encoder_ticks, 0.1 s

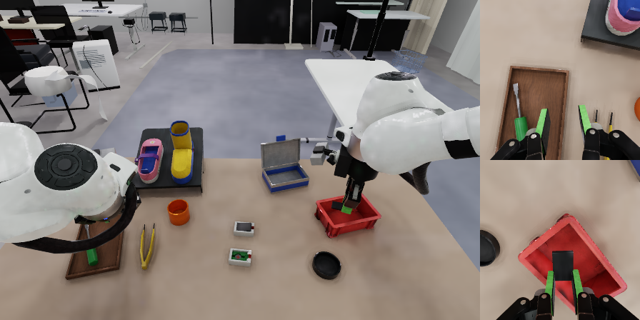R joints 78 -14 -61 -137 -16 129 -36, 457 -277 83, -1 0 -100, 92 -39 0, 25. L joints -16 -25 0 -162 53 154 -84, 427 319 79, 49 21 -85, 42 -91 2, 41. Camera -19 15 599, 79 -1 -61, -1 -100 1
2940,1884,1350,489,1866,3514,1634,25,1864,1761,2051,200,2649,3805,1096,41

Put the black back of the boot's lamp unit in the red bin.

2978,1948,1291,471,1927,3582,1577,0,1932,1762,1935,164,2875,3882,886,41
